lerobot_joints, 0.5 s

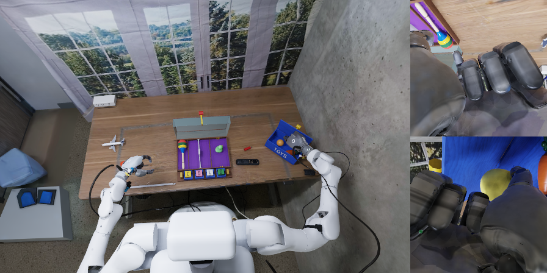R joints -64 -60 17 -80 -100 39 -22, 575 -545 124, 55 -42 -72, -77 -60 -24, 51, tips -49 -138 243, -47 -201 243, -15 -141 140, 8 -146 132, 23 -149 128. L joints 101 37 -31 -142 17 14 -28, 384 281 190, 15 -40 -90, 94 35 0, 40, tips -65 136 233, -64 184 233, -27 144 136, -6 144 133, 13 147 129. Camera -112 -8 1353, 51 0 -86, 0 -100 0
{"right_j1.pos": -64.0, "right_j2.pos": -59.8, "right_j3.pos": 16.8, "right_j4.pos": -80.2, "right_j5.pos": -99.8, "right_j6.pos": 39.1, "right_j7.pos": -22.0, "right_grip.pos": 54, "right_thumb_x.pos": -49.4, "right_thumb_y.pos": -138.1, "right_thumb_z.pos": 243.0, "right_index_x.pos": -47.4, "right_index_y.pos": -200.8, "right_index_z.pos": 243.5, "right_middle_x.pos": -14.6, "right_middle_y.pos": -140.6, "right_middle_z.pos": 139.9, "right_ring_x.pos": 8.3, "right_ring_y.pos": -145.9, "right_ring_z.pos": 131.9, "right_little_x.pos": 23.1, "right_little_y.pos": -149.1, "right_little_z.pos": 128.3, "left_j1.pos": 101.5, "left_j2.pos": 37.4, "left_j3.pos": -31.0, "left_j4.pos": -142.4, "left_j5.pos": 16.6, "left_j6.pos": 14.0, "left_j7.pos": -28.5, "left_grip.pos": 43, "left_thumb_x.pos": -64.5, "left_thumb_y.pos": 136.0, "left_thumb_z.pos": 233.0, "left_index_x.pos": -63.9, "left_index_y.pos": 183.8, "left_index_z.pos": 232.6, "left_middle_x.pos": -27.3, "left_middle_y.pos": 143.9, "left_middle_z.pos": 136.2, "left_ring_x.pos": -5.5, "left_ring_y.pos": 143.6, "left_ring_z.pos": 133.4, "left_little_x.pos": 13.2, "left_little_y.pos": 146.7, "left_little_z.pos": 129.0}

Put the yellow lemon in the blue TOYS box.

{"right_j1.pos": -65.1, "right_j2.pos": -55.7, "right_j3.pos": 17.7, "right_j4.pos": -93.4, "right_j5.pos": -97.0, "right_j6.pos": 38.8, "right_j7.pos": 4.0, "right_grip.pos": 6, "right_thumb_x.pos": -49.5, "right_thumb_y.pos": -137.9, "right_thumb_z.pos": 243.0, "right_index_x.pos": -47.2, "right_index_y.pos": -200.5, "right_index_z.pos": 243.4, "right_middle_x.pos": -14.6, "right_middle_y.pos": -140.6, "right_middle_z.pos": 139.9, "right_ring_x.pos": 8.3, "right_ring_y.pos": -145.9, "right_ring_z.pos": 131.9, "right_little_x.pos": 23.1, "right_little_y.pos": -149.1, "right_little_z.pos": 128.3, "left_j1.pos": 101.5, "left_j2.pos": 37.4, "left_j3.pos": -31.0, "left_j4.pos": -142.4, "left_j5.pos": 16.6, "left_j6.pos": 14.0, "left_j7.pos": -28.5, "left_grip.pos": 46, "left_thumb_x.pos": -64.4, "left_thumb_y.pos": 136.7, "left_thumb_z.pos": 232.8, "left_index_x.pos": -63.7, "left_index_y.pos": 183.3, "left_index_z.pos": 232.5, "left_middle_x.pos": -27.3, "left_middle_y.pos": 143.9, "left_middle_z.pos": 136.2, "left_ring_x.pos": -5.5, "left_ring_y.pos": 143.6, "left_ring_z.pos": 133.4, "left_little_x.pos": 13.2, "left_little_y.pos": 146.7, "left_little_z.pos": 128.9}
